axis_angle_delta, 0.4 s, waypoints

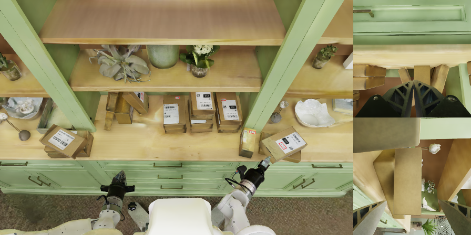R 387 -423 76, 73 -68 -8, 7 -5 100, 73. L 347 266 72, 91 -2 -40, 2 100 1, 0. Camera -3 3 1085, 54 0 -84, -1 -100 -1

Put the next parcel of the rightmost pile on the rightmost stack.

right position: -0.1 -0.6 -0.7; rotation: -0.38 -0.38 -0.84 1.3; gripper: 7.3
left position: 0.0 0.0 0.0
